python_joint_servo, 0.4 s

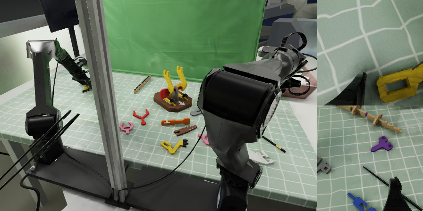R joints -27 56 -43 27 38 -37, 279 -370 227, 74 -8 -66, -10 -100 1, 38. L joints 30 131 -98 -33 46 69, 488 484 14, 47 -18 -87, -36 -93 0, 88. Camera -390 -207 531, 81 25 -54, 29 -96 0
right.servo_j([-0.474, 0.974, -0.755, 0.480, 0.663, -0.637])
right.gripper.move(0.038)
left.servo_j([0.531, 2.280, -1.709, -0.579, 0.808, 1.196])
left.gripper.move(0.088)

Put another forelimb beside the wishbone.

right.gripper.move(0.037)
left.servo_j([0.525, 2.282, -1.699, -0.585, 0.788, 1.206])
left.gripper.move(0.089)
